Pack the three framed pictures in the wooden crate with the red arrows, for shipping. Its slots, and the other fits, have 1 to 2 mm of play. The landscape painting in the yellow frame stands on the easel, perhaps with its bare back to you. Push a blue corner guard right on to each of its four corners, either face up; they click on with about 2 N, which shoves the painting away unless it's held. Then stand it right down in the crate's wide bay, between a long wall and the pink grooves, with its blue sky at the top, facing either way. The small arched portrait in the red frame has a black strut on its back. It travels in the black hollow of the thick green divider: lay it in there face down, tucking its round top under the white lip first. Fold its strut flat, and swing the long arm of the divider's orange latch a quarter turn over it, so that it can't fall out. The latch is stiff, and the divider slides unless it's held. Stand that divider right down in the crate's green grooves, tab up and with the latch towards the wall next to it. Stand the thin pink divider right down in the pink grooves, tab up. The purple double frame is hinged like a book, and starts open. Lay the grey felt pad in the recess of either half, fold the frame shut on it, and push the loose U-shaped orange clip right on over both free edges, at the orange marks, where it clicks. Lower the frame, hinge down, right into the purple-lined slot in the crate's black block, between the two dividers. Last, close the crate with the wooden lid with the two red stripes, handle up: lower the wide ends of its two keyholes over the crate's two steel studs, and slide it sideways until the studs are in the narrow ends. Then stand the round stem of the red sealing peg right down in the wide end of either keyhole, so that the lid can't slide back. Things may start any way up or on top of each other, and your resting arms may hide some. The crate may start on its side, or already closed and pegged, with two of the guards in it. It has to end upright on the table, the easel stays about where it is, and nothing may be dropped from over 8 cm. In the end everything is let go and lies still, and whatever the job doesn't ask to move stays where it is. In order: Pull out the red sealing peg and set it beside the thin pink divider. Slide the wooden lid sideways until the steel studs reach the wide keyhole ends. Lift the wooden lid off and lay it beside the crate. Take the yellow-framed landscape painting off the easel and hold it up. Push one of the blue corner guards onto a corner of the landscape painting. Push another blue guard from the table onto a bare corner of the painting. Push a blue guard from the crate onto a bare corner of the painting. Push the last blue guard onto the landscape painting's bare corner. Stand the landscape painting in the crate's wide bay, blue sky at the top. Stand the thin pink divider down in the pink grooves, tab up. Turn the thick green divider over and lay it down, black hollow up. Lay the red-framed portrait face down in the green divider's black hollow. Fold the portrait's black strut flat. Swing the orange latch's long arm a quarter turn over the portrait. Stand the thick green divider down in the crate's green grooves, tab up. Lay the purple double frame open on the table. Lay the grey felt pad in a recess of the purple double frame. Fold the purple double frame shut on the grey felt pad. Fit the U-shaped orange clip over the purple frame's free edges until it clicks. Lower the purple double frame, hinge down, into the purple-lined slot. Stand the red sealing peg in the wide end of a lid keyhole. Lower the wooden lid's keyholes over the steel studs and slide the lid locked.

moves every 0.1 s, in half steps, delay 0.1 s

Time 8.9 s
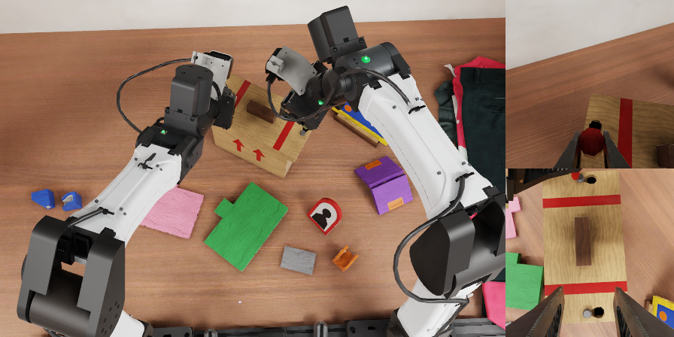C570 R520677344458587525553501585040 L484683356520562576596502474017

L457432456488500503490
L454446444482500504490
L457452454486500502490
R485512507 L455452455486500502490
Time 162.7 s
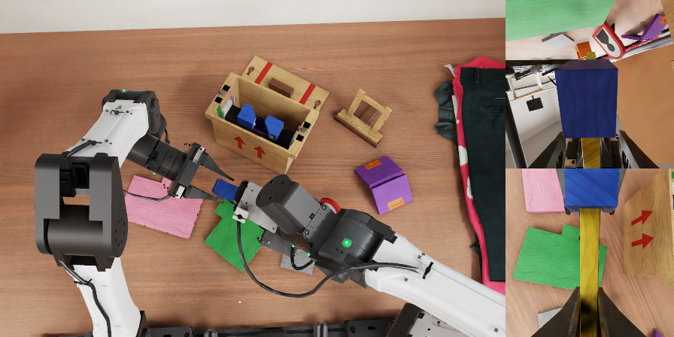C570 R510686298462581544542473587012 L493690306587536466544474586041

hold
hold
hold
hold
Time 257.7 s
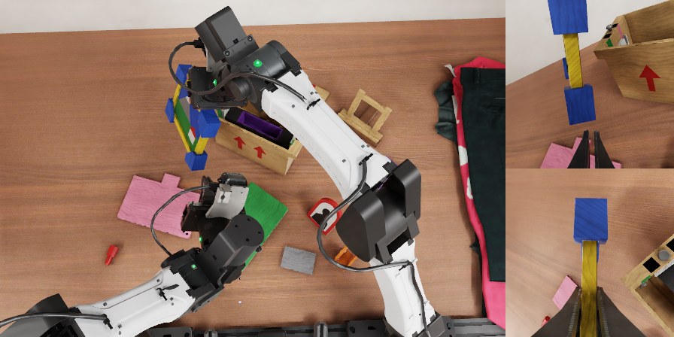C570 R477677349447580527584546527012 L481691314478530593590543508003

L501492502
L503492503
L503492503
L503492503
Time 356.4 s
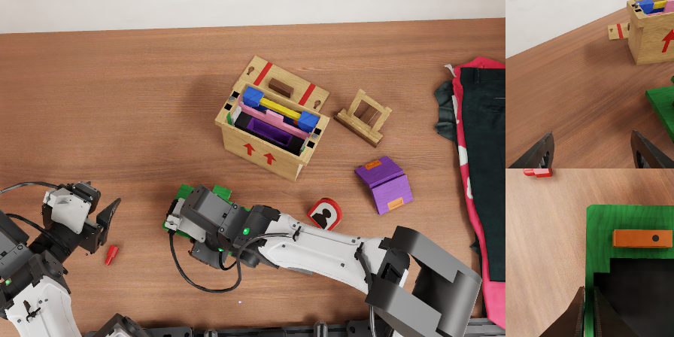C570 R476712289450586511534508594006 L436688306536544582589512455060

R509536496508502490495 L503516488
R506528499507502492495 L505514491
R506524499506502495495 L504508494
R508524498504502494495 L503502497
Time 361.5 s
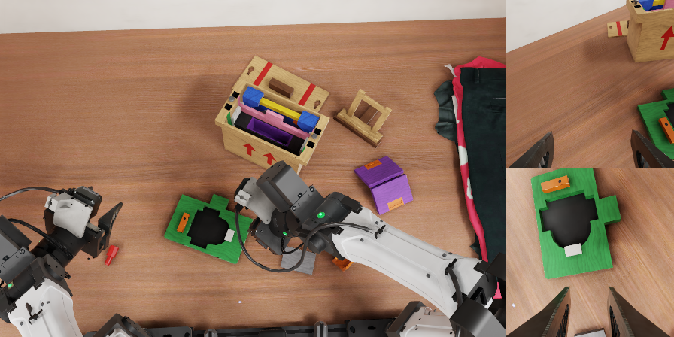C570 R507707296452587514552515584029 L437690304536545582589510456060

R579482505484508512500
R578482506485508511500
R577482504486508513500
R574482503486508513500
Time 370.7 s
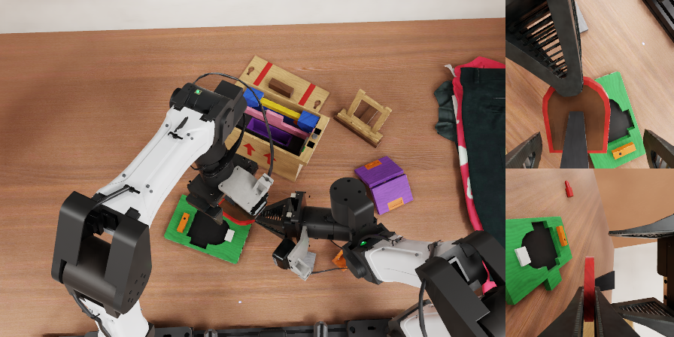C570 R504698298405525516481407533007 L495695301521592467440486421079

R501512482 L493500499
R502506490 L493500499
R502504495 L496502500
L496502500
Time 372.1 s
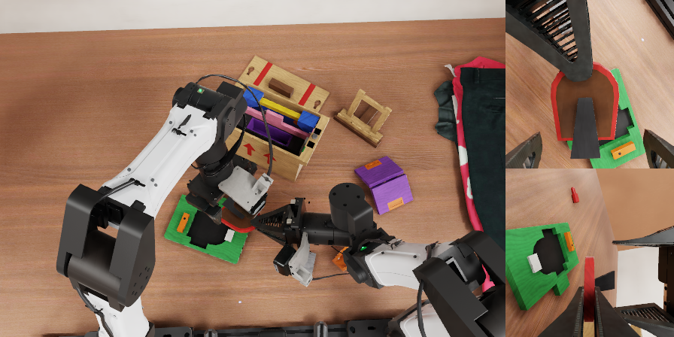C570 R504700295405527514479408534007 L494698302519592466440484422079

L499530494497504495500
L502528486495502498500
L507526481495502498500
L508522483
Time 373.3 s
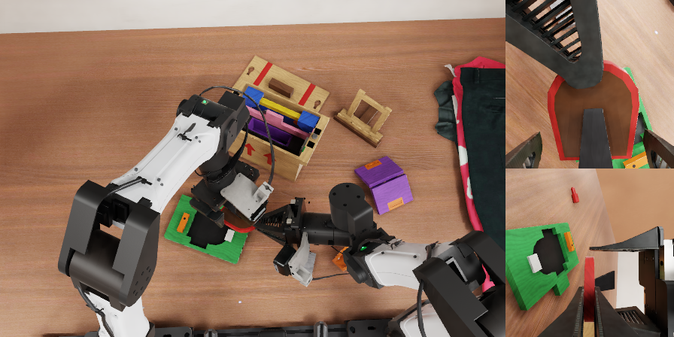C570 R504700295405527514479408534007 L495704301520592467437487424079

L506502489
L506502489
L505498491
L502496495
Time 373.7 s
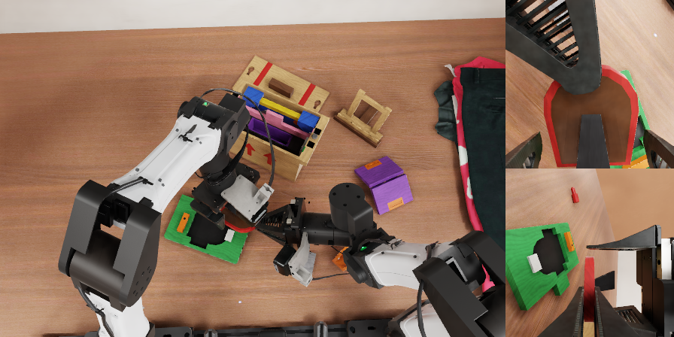C570 R504700295405527514479408534007 L495705300520592466438485423079

L502496499
L502494499
L500494500
L500494500
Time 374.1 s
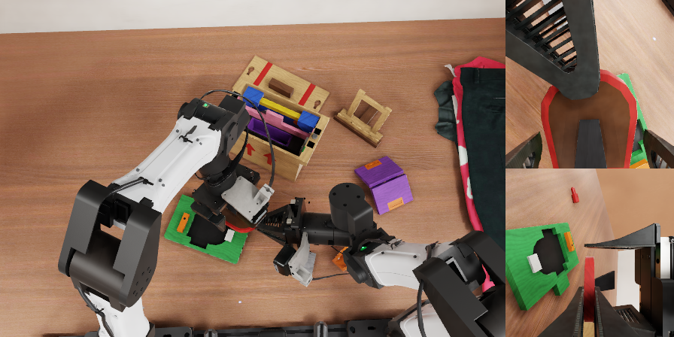C570 R504700295405527514479408534007 L496705300521592466438486423079

hold
hold
hold
hold
L500500500502502499460
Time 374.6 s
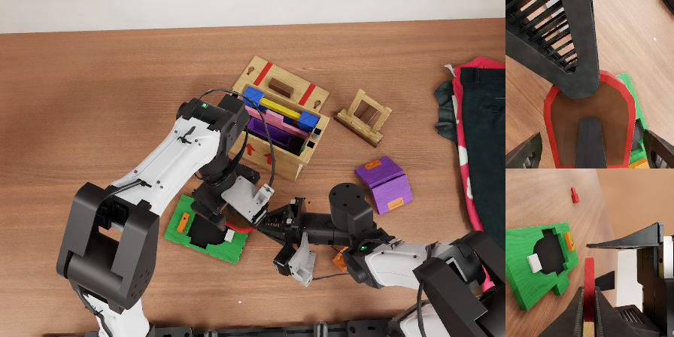C570 R504700295405527514479408534007 L496705300522592466438486423079

L500500500502502499460
L498500501500502500460
L498500501500502500460
L499500503502502499460
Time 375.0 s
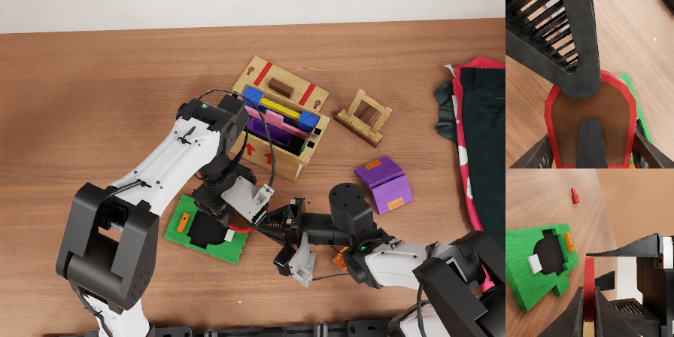C570 R504700295404526513479408534007 L496705300522592467438486423059

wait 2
R501500502500502500526
R501500502500502500526
R500500500500502500517
hold
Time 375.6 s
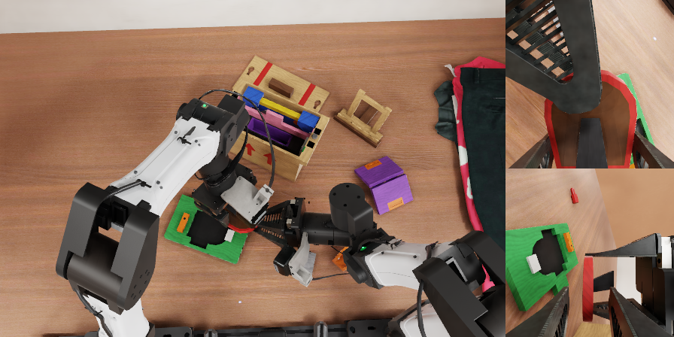C570 R504700295404526513480408534032 L496705300522592467437487423059

hold
hold
R503492507503502501500
R509484514503504503500
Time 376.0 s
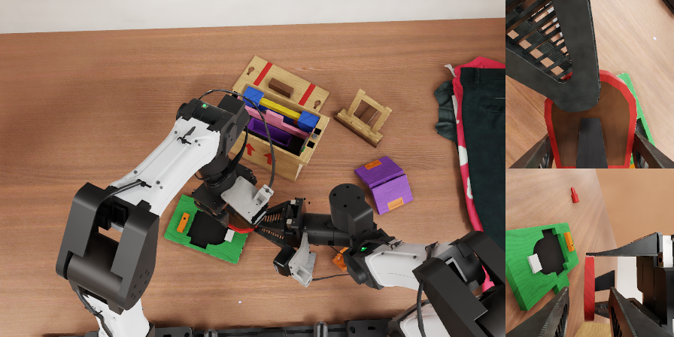C570 R504700295405526514480408534032 L496705300522592467437487423059

R512484512503504503500
R517484508
R524490504
R529490500
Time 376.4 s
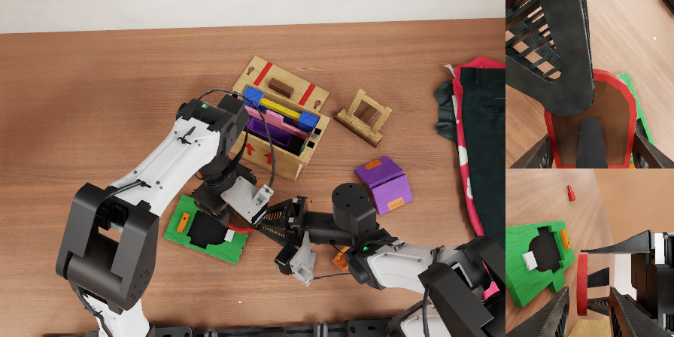C570 R505698296405526516481408534032 L496704300522592467437487423059

R531488496
R535486495504496500500
R539486493507496501500
R538484491510496502500
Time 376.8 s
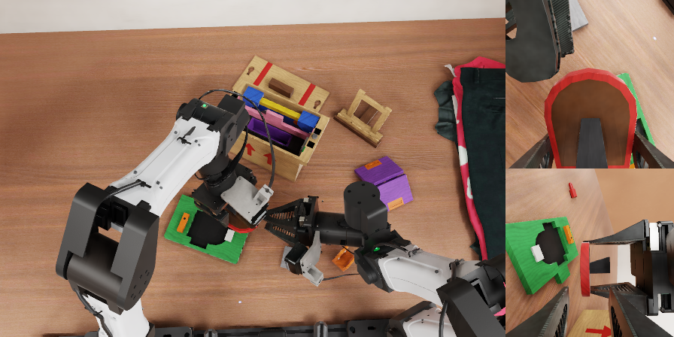C570 R510698296405527517481409537032 L496704300522592467437487423059

R536486497504502505500 L498492501503500501490
R534486506496510506500 L497484503507500501490
R539488513486522509500 L491490504511496506490
R547488516476530511500 L486498502512492512490
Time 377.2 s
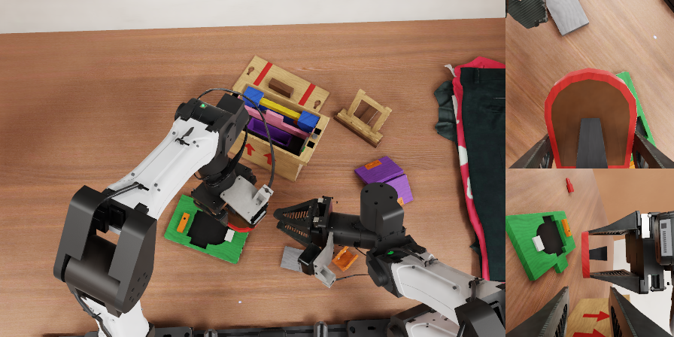C570 R516696296406525522485409538032 L495703300522593470437490423059

R553490520470538512500 L472512497515486522490
R556492525466542511500 L464520494518482529490
R557496524464542512500 L458522495522480534490
R558496526464544512500 L453522498526478537490
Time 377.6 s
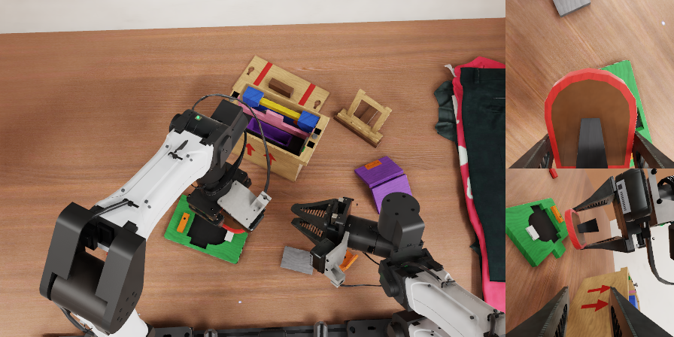C570 R523694298409524535497413550032 L492704300515597480442492419059

R558496526466544511500 L452522500527478538490
R558494526468544512500 L449524499525476539490
R559478532473544513500 L448524502525476539490
R560466538475544514500 L446522503527476540490
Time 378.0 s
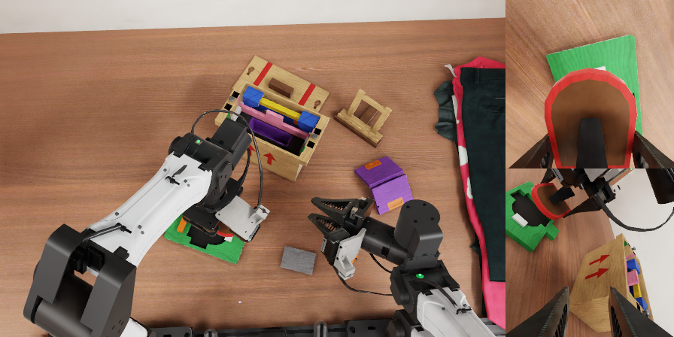C570 R532693301418526550514424563032 L485708299500600495451495413059

R560462538477544513500 L447522505527476540490
R559458541480546514500 L445522506529476539490
R561460540480546514500 L449538504523480536490
R560464538477546513500 L454550501516482534490
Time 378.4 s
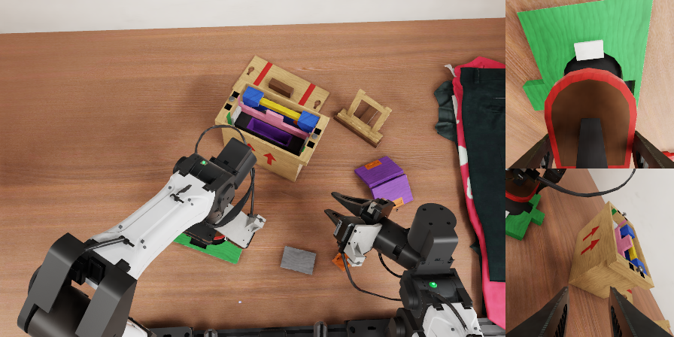C570 R541692304429531563533436569032 L479712299483598507460500408059

R546466532485534509500 L467540500507488525490
R547466531486534509500 L479538498502492519490
R549468530485534509500 L488536497499494512490
R544468528488530508500 L491532495498496510490
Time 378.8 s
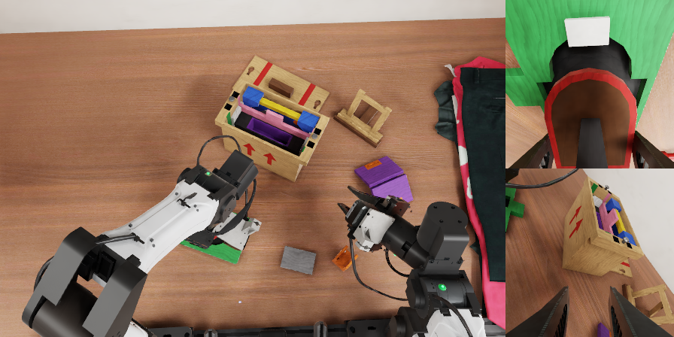C570 R547691306439537570548447570032 L475717300474596512465503406059

R539466526490528507500 L490526493495498509490
R537470523489526505500 L493518494495500509490
R537470523491524504500 L493516494497500508490
R535470523494522505500 L493516494497500508490
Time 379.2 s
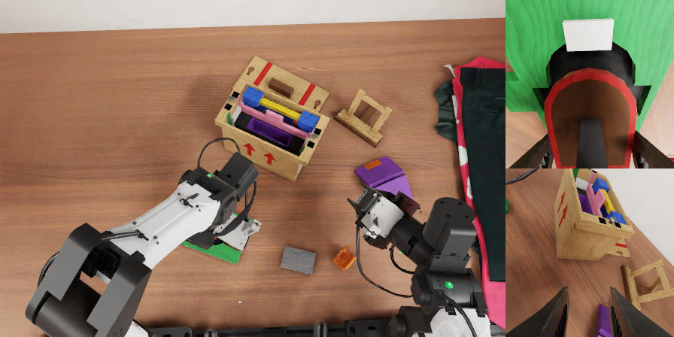C570 R552691308447542573559456568032 L475718299474596512466503406059

R527474521497516503500 L493516494495500509490
R520482515495514503500 L494512496496500506490
R518488509493512503500 L496506500
R518490509491512504500
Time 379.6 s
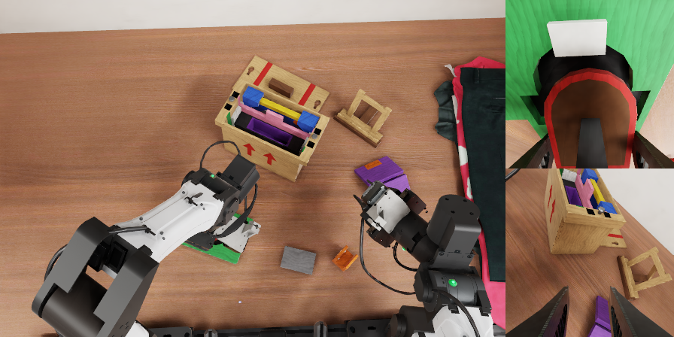C570 R555691309452545575564460566032 L474720299471595511466500406059

R516486510495510503500
R514482511498508501500
R513476514502506499500
R510474513504506500500
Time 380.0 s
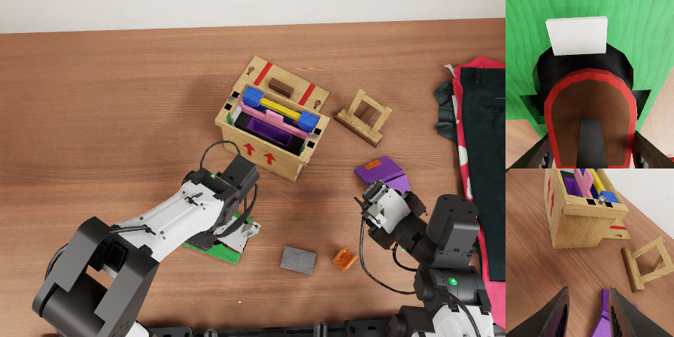C570 R556693309453548574567465565032 L474720299470595511466500406059

R510474513504504500500
R510474513
R507480510
R502490504
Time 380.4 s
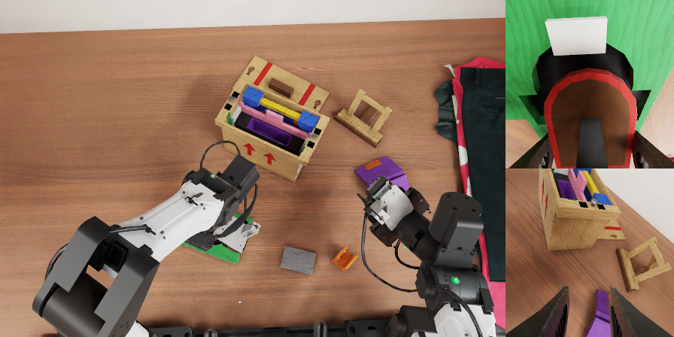C570 R557690310455547576568464563032 L474720299470595511466500406059

hold
hold
hold
hold
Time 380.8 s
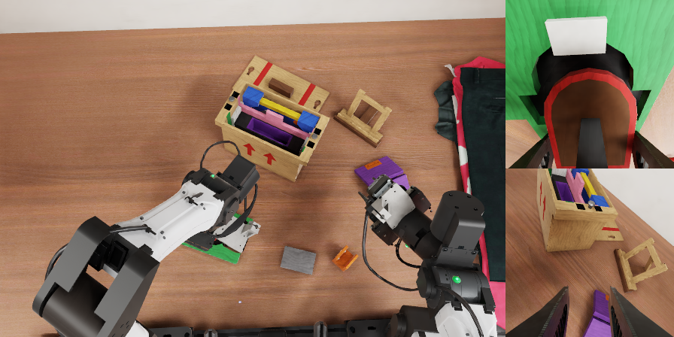C570 R557690310455547576568464563032 L474720299470595511466500406059

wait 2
L503504501502500499509
L501508502
L503512503
L505516497502500499500
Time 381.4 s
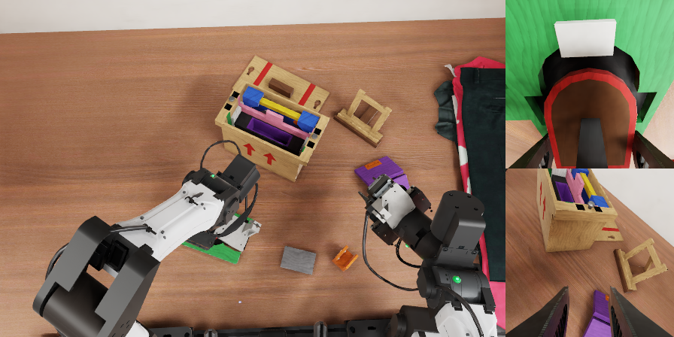C570 R557690310455547576568464563032 L475721300471595512466501406060

L513508500
L521502502503500497500
L527498505
L525498506
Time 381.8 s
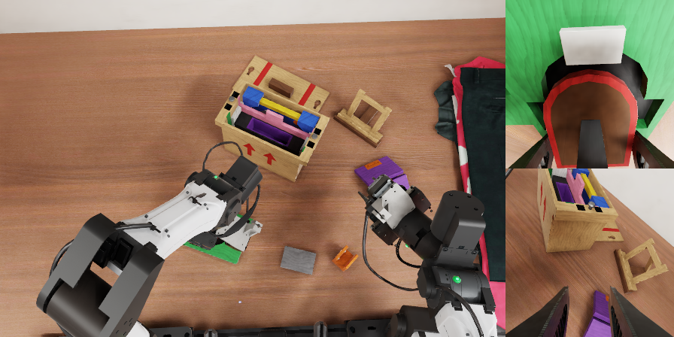C570 R557690310455547576568464563032 L475721300470595513466502406060

L528500503
L527502496
L525502497
L521504493498498496500
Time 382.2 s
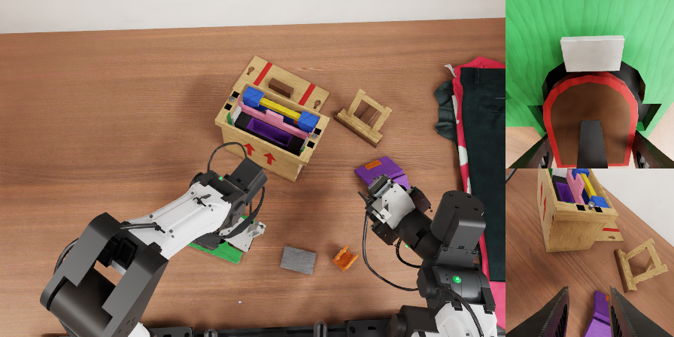C570 R557690310455547576568464563032 L477722300470594514465503406060

L515508491
L514512487497498497500
L514510487
L512510488
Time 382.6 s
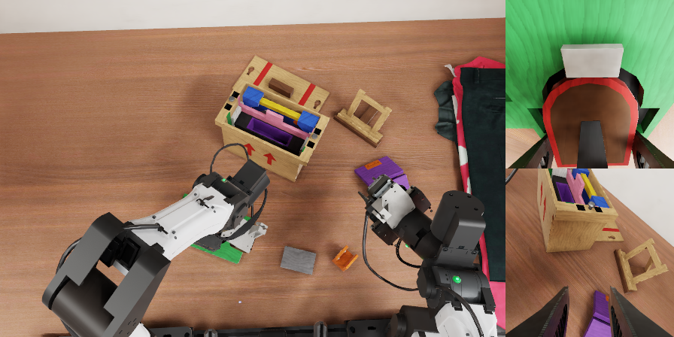C570 R557690310455547576568464563032 L477722299469594514466503406060

L512510488
L510510489
L510508489
L510508489
L511508490
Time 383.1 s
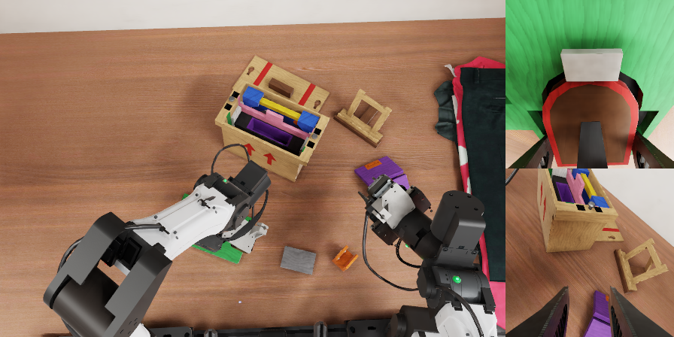C570 R557690310455547576568464563032 L478722299469594514467503406060

L509508491
L506506493
L505504496
hold
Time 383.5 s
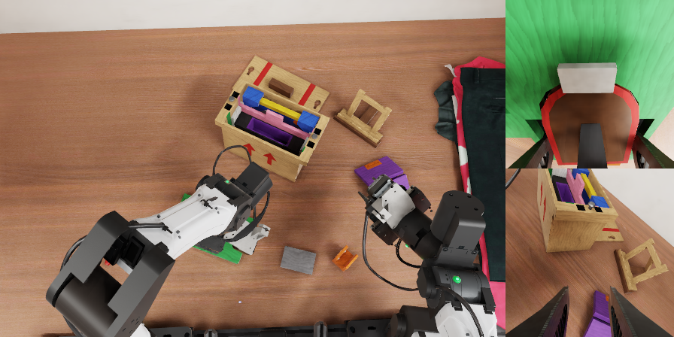C570 R557690310455547576568464563032 L479723298471595513467502406060

hold
hold
L496498502
L496498502
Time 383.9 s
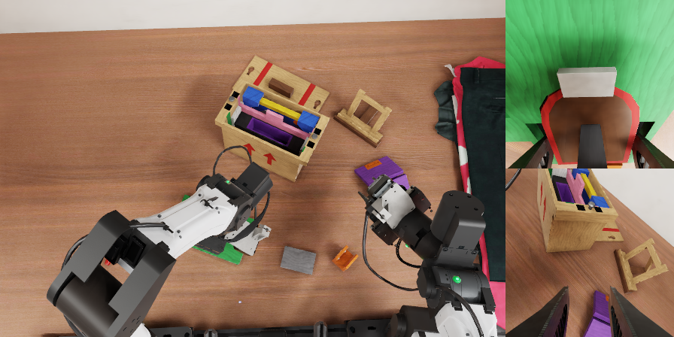C570 R557690310455547576568464563032 L479723298471595512467502406060

L496498502
L496498502
L496498502
L496498502
L496498502
L500500500501502502500
L504502500498504501500
L502508495
L498512492496502502500
L495516489495502503500
L494518487495502503500
L498514492
L503510497496502502500
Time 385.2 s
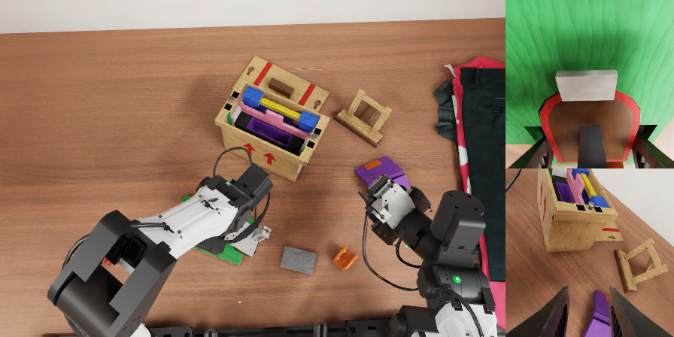C570 R557690310455547576568464563032 L479724298471595513466502406060

L504508500
L504506500
L505504502
L505504502
L505504502
L505506502
L505504502
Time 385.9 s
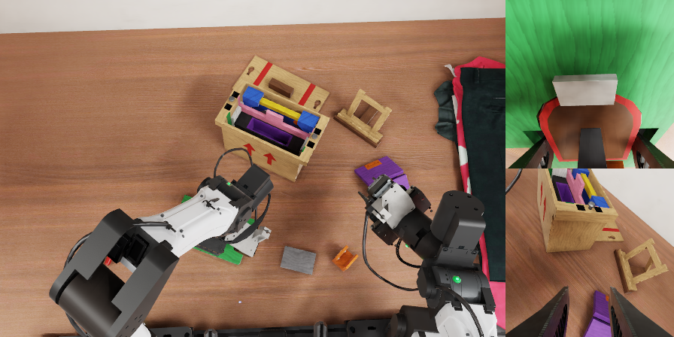C570 R557690310455547576568464563032 L479725298471595512466502406060

L504504500
L505504502
L505504502
L504504500
L505504502
L505504502
L504504500
L504504500497500499514
L505504502497500499512
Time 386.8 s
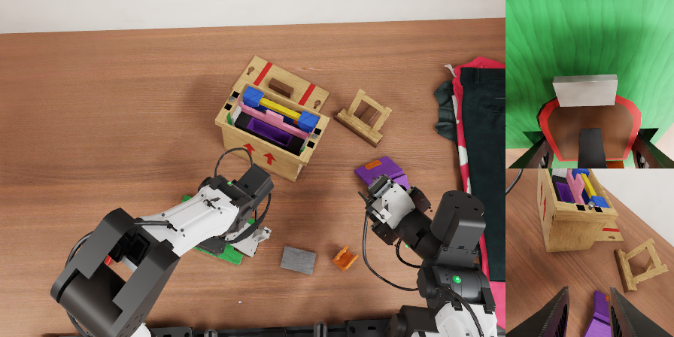C570 R557690310455547576568464563032 L479725298471595512466501406063

L504504500497500499506
L503504497
L503504497
L503504497
L508492507502498495500
L512478516507496492500
L509462514508496494500
L506446513510496493500
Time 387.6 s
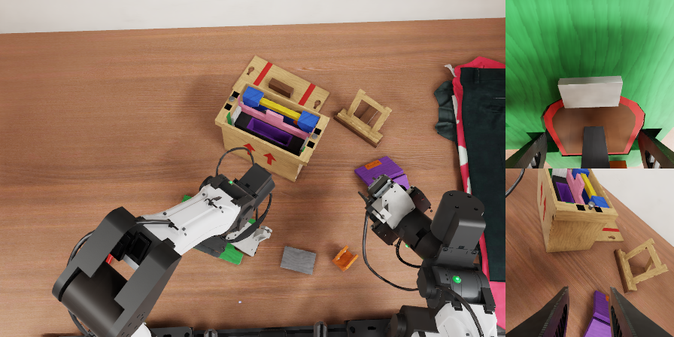C570 R557690310455547576568464563032 L480725298470595512465501406072

L502424519511488490500
L501408526514478487500
L505422529518464483460
L505442529520454482460
